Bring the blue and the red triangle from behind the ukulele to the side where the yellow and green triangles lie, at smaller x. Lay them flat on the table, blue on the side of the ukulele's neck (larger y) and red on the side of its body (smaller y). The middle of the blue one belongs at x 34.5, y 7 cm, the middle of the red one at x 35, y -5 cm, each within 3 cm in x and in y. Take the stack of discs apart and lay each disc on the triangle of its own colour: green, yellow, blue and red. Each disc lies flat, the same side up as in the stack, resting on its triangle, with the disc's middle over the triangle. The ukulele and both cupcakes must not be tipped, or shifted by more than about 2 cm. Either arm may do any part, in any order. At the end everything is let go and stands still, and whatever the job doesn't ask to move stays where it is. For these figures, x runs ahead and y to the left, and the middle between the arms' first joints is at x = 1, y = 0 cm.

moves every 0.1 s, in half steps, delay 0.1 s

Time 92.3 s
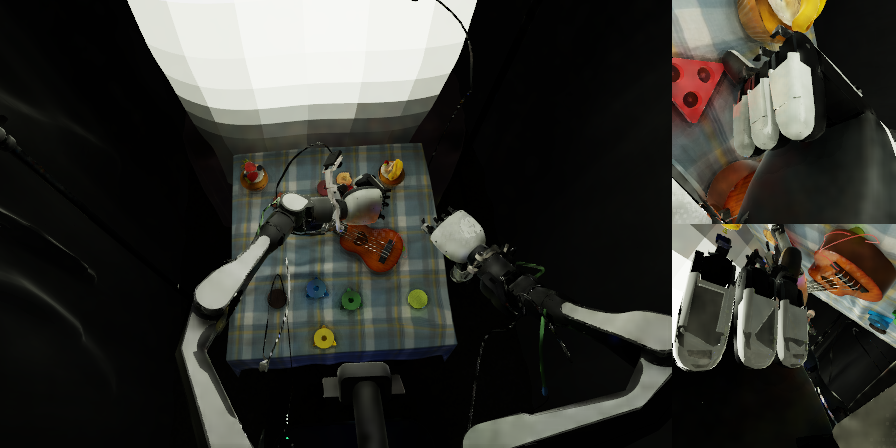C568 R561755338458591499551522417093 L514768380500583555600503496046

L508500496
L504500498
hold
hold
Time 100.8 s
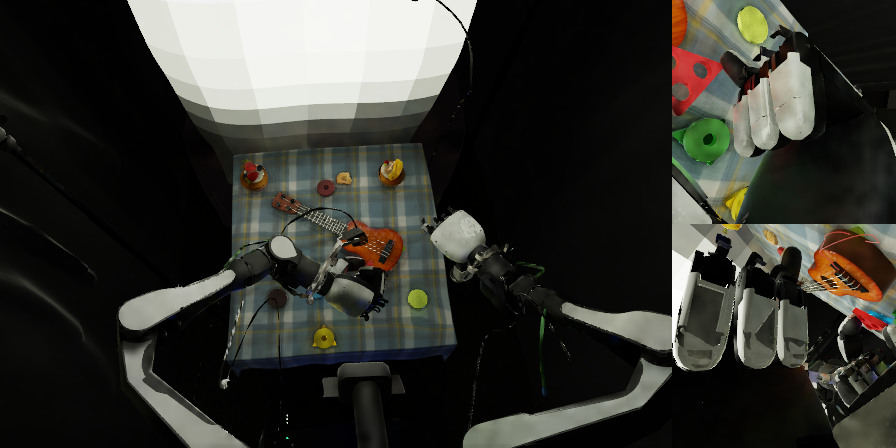C568 R561755338458591499551522417093 L521757322538581545573504431044

L508502476498510499500
L507502480500508500500
L507502480500508500500
L507502480500508500500
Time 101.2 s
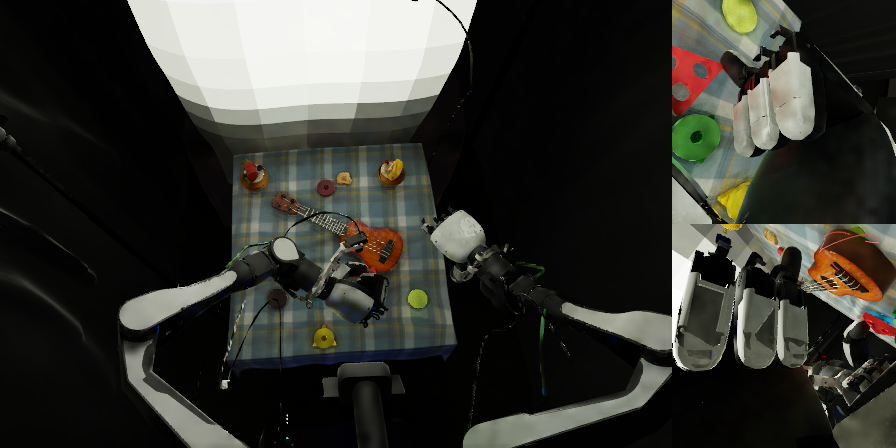C568 R561755338458591499551522417093 L522758319541581542568504427044

L507502480498508499500
L506502485498506499500
L503504490
L501502496
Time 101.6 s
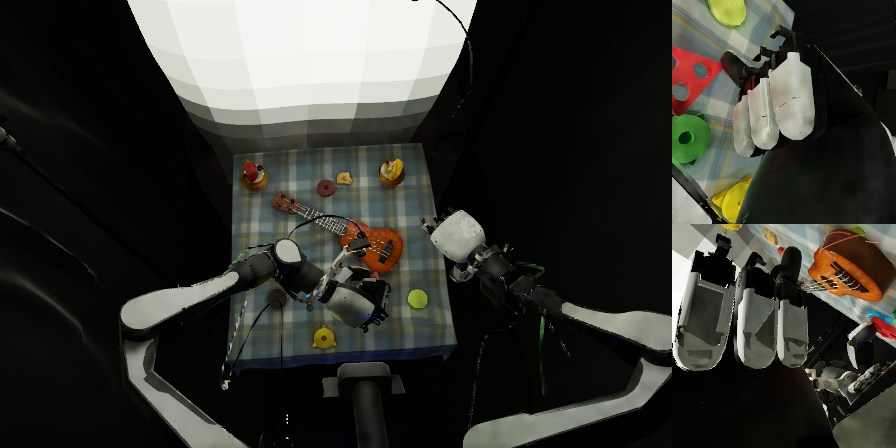C568 R561755338458591499551522417093 L523758316543581541566503425044

L501502496
L500502497
hold
L500502497
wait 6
L501518498
L503532500
L501530498
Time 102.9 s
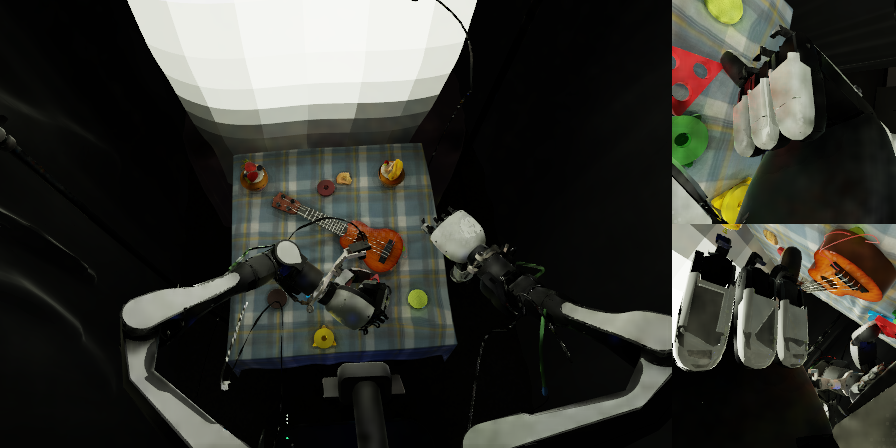C568 R561755338458591499551522417093 L524760315544581540565503424044

L502526501
L502522504
L502524504
L500516503
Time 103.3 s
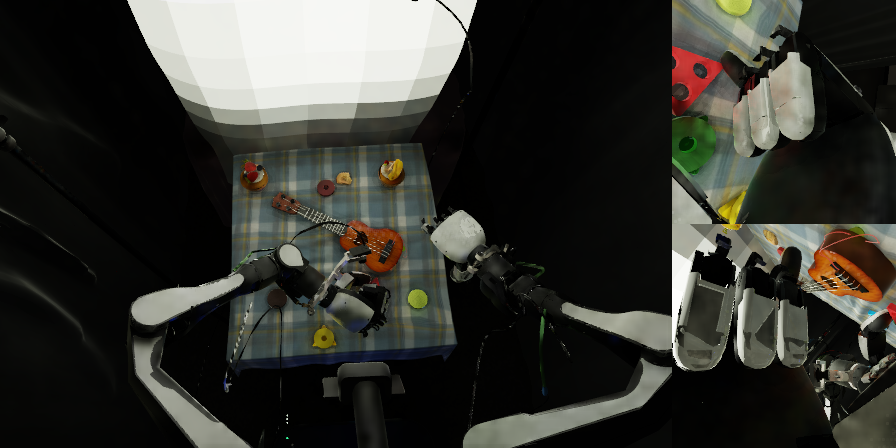C568 R561755338458591499551522417093 L524765315544581540564503424044

L500514503
L500514503
L500514503
L500512503
